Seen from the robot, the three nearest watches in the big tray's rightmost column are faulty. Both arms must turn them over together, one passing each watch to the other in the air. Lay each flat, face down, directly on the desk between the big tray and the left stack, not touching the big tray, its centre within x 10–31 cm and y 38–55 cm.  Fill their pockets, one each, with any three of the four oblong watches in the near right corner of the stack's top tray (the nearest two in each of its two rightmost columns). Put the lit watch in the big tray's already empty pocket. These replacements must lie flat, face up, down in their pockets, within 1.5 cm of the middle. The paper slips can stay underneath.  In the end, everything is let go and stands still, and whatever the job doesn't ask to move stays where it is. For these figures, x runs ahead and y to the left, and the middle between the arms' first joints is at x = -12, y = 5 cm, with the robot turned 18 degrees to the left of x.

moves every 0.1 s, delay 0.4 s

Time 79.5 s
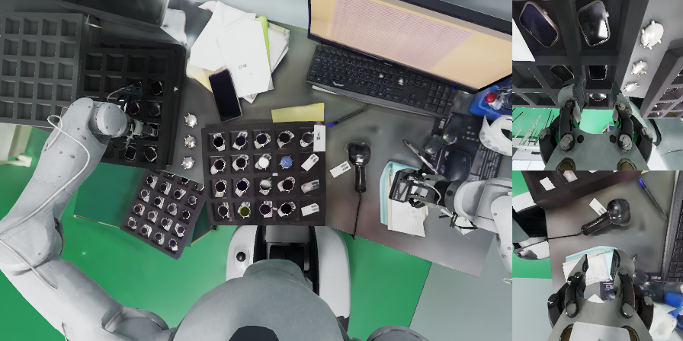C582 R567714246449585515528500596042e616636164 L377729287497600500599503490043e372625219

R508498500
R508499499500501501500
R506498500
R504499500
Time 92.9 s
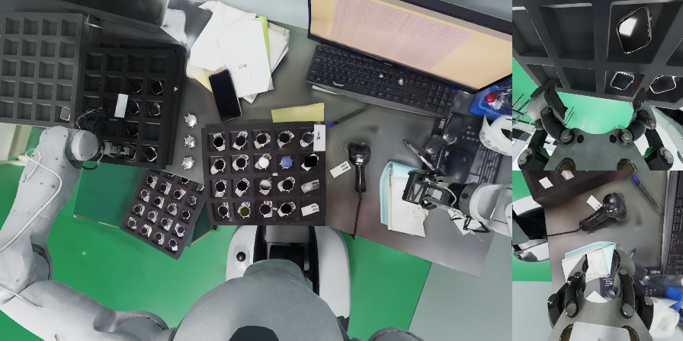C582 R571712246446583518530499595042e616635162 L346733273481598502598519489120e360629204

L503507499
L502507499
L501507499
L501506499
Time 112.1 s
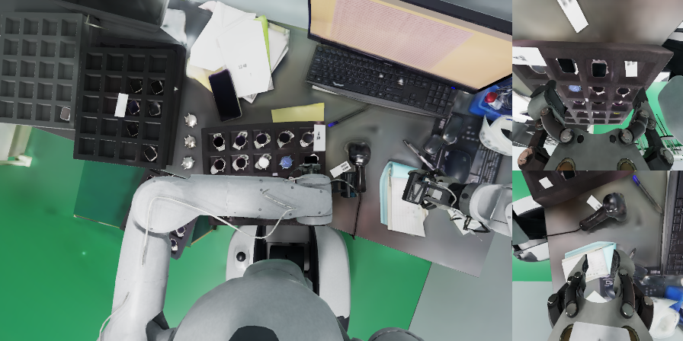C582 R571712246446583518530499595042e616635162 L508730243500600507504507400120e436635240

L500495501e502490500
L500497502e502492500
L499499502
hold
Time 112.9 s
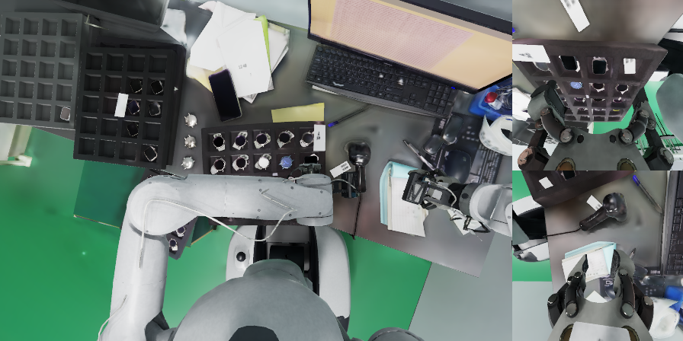C582 R571712246446583518530499595042e616635162 L508727243500600507505507400120e434631240

L441503569499476500500e457504501
L417505579498469500500e447505498
L392506582497464500500e439505493
L368506576497461499500e434506486
L348506562498459499500e431505479
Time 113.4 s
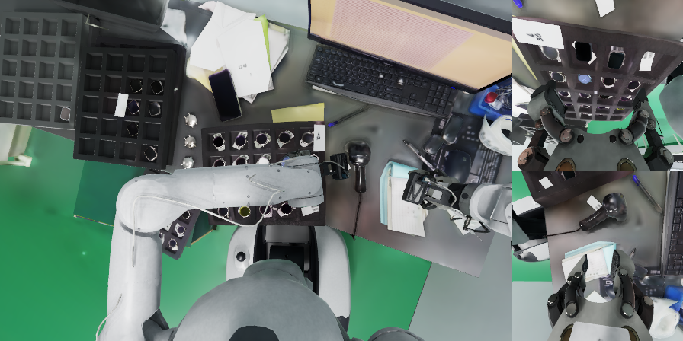C582 R571712246446583518530499595042e616635162 L492728264498600505528505404120e422632240

L403504532499475500500e458503485
L399503519500475501500e461503482
L373502510500470499500e453503473
L391501508500475501500e462502478
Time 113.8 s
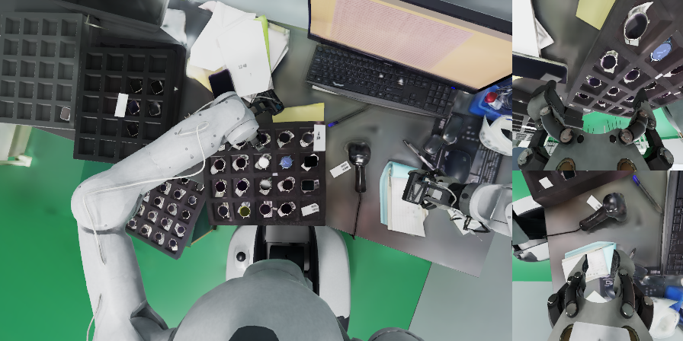C582 R571712246446583518530499595042e616635162 L443730293498600501571502430120e400634236

L401500494500478501500e469501477
L394498484501476499500e467501472
L368496474501471502500e462500466
L404497472500479502500e474500473
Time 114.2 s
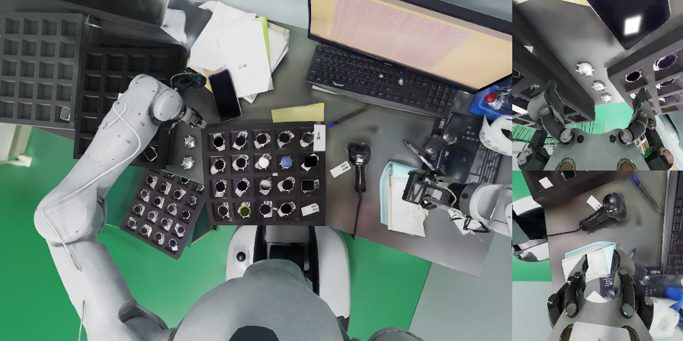C582 R571712246446583518530499595042e616635162 L404730299497600500590503456120e385634229

L447498481500488501500e486500484
L479499491500495500500e494500493
L496500498
hold
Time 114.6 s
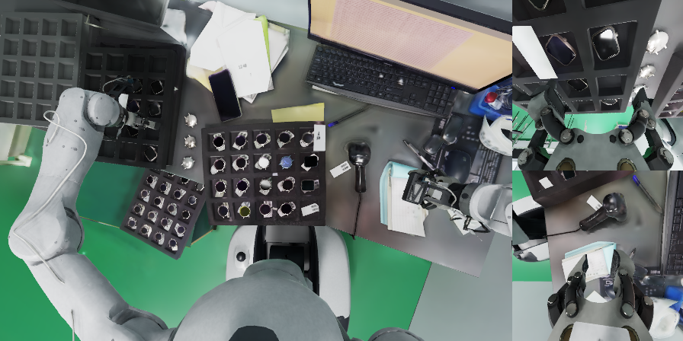C582 R571712246446583518530499595042e616635162 L364729292497600500599503485120e373634221

hold
hold
hold
hold
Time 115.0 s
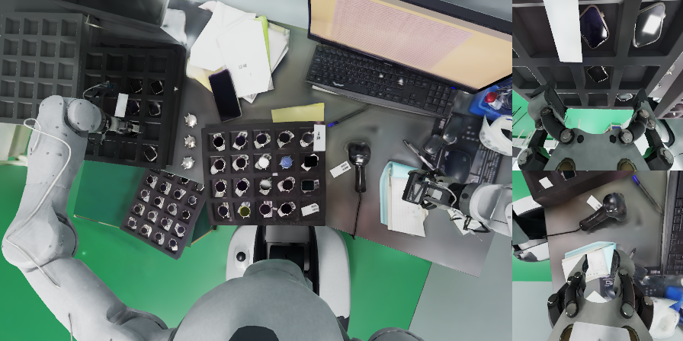C582 R571712246446583518530499595042e616635162 L359728291497600500599503489120e371634218

hold
L489503501501500504500
L479505502501500509500
L473507502501499512500
L474507503501500512500
L484509501500500507500
L494511500
L499512499
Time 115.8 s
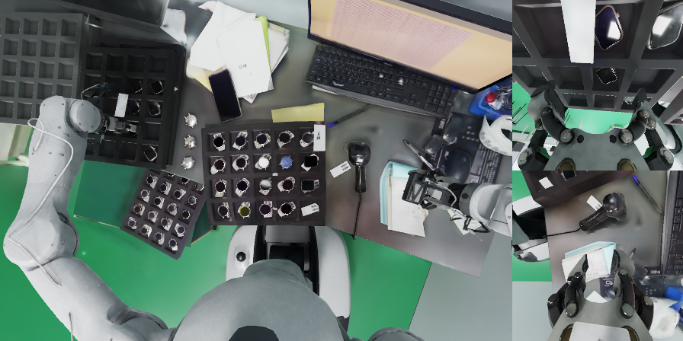C582 R571712246446583518530499595042e616635162 L352730292487599502599513490120e372635219

L500510499
L501508499
L503507499
L502507499
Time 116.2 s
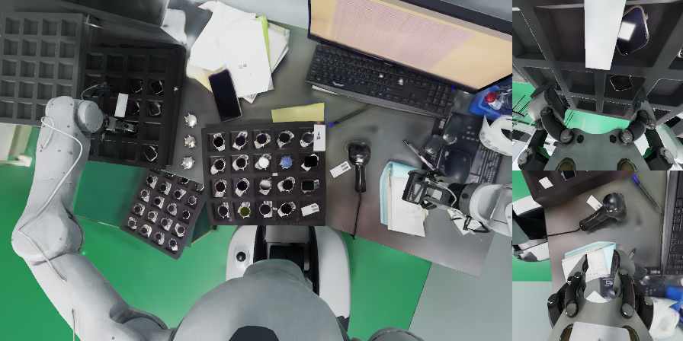C582 R571712246446583518530499595042e616635162 L348733292481598503598519490120e373637220

L502507500
L501506500
L501504500
L499502500
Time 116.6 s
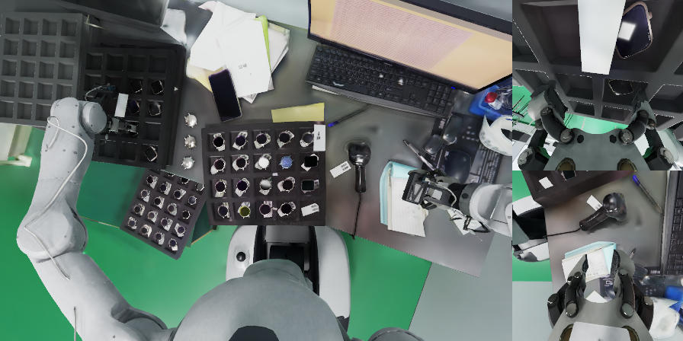C582 R571712246446583518530499595042e616635162 L349736292481598502598519490120e374639221

L497502499
L496501498
L496501496
L496500496
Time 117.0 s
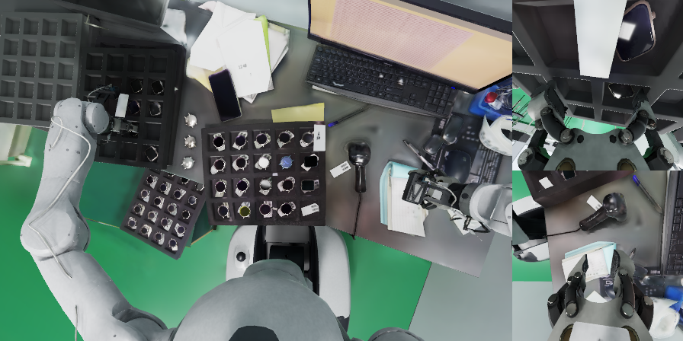C582 R571712246446583518530499595042e616635162 L349738292481598502598519490120e375640221

L496500496
L497498498
L498497499
L499487500
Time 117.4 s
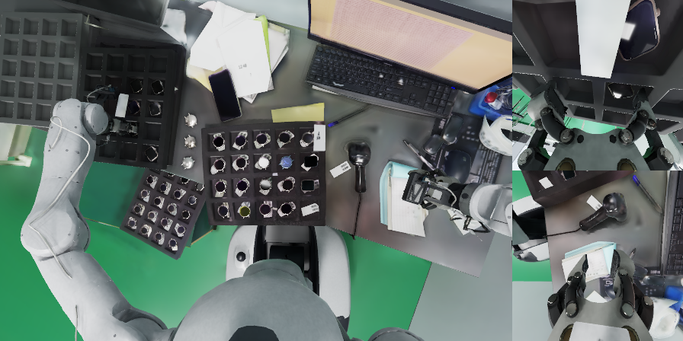C582 R571712246446583518530499595042e616635162 L348738291481598502598519490120e374640221

L499479500
L501481501500500498494
L504488501500500496494
L510493500500500495488
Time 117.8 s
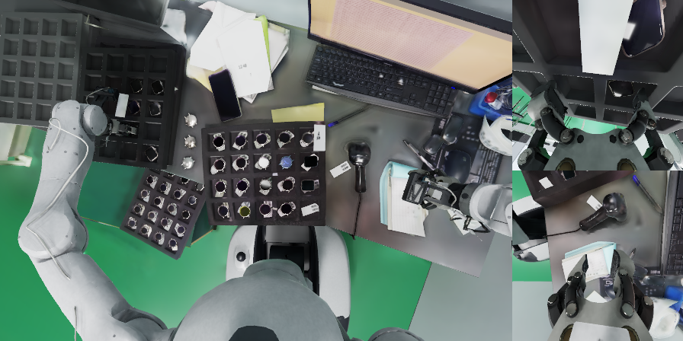C582 R571712246446583518530499595042e616635162 L348737290481598502598519489120e373638220

L513495500501499495488
L511497500500500496488
L509498501500500496488
L508499501500500497488
